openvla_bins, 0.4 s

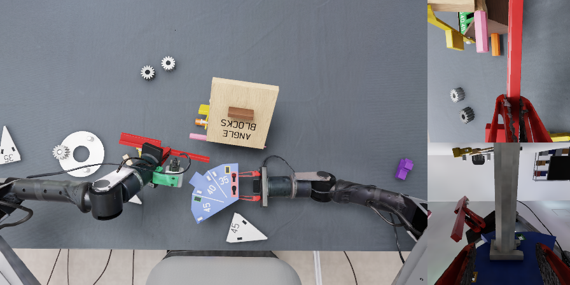R 62 117 886, -100 0 -1, 0 99 -11, 48. L -123 26 855, 41 -38 83, -19 86 48, 10. Camera 995, -1 -11 -99

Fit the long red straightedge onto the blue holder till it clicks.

128 128 128 128 128 128 126 146 114 98 152 129 152 0
